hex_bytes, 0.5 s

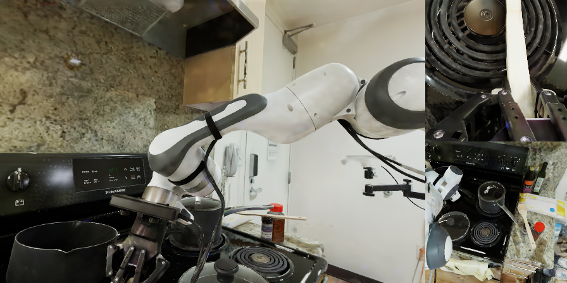R -158 302 409, -20 82 -53, -97 -12 19, 26. Camera 317, 0 -2 100, 100 -5 0

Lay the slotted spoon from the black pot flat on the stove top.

82F80F78C80080080062B
